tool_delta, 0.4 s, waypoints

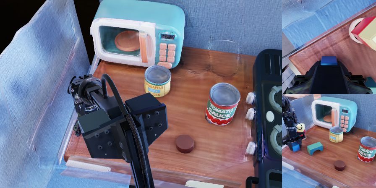R -109 708 431, 0 100 0, 65 0 76, 29. Camera 730, 0 80 60, 100 0 0

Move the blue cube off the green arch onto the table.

R500500500500501501527
